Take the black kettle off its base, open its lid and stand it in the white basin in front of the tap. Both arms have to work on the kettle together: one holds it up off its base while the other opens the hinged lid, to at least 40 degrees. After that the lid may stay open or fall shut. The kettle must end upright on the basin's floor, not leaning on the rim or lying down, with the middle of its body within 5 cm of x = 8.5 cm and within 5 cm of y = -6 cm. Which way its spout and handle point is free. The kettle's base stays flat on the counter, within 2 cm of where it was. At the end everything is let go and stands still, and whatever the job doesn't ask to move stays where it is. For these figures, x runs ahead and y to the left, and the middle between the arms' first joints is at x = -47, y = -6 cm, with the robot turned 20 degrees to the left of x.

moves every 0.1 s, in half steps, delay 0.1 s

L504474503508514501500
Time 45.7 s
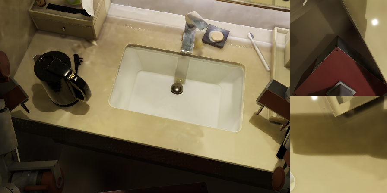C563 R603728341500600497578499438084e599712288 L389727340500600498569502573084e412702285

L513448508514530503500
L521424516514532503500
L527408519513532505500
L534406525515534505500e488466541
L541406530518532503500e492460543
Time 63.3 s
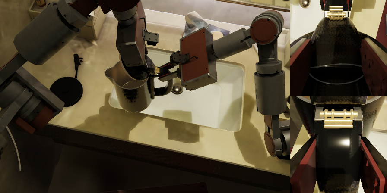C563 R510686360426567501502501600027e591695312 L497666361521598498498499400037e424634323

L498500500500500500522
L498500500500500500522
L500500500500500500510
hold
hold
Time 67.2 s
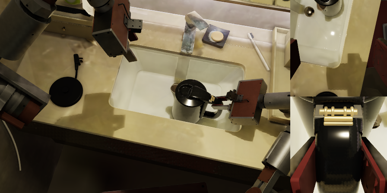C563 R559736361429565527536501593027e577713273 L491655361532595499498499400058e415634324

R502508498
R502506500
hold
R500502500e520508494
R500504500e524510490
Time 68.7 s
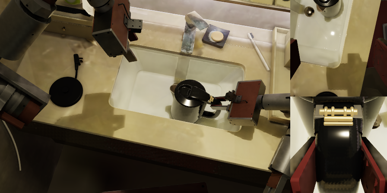C563 R559738362429564528536500593027e585716269 L491655361532595499498499400058e415634324

R500500500
R500500500
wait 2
R500502500500500500535
R500500500500500500535
R500500500500500500524
hold
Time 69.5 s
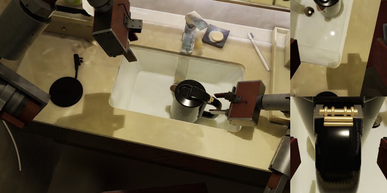C563 R560739361429565528536500593061e586717269 L491655361532595499498499400058e415634324

hold
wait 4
R507492497
R513482494
R524470490
R533460488
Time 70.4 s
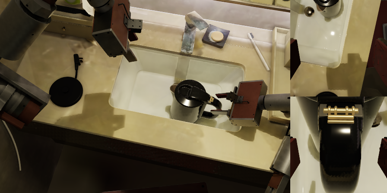C563 R562736360429565527536500593061e587717270 L491655361532595499498499400058e415634324

R535442488
R535432486
R530424489
R523420494
R511454498
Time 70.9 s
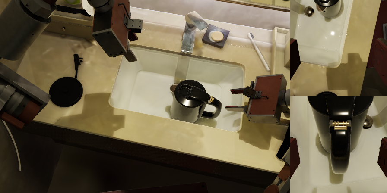C563 R570718357429565527536500593061e591715276 L491655361532595499498499400058e415634324

R502488500
hold
hold
hold
hold
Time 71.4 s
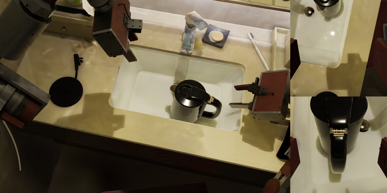C563 R571715357429565528536499593061e592714280 L491655361532595499498499400058e415634324

hold
hold
hold
hold
hold
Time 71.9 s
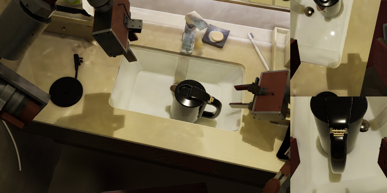C563 R571715357429565528536499593061e592714280 L491655361532595499498499400058e415634324

hold
hold
hold
hold
hold
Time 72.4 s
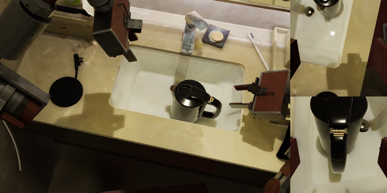C563 R571715357429565528536499593061e592714280 L491655361532595499498499400058e415634324

done
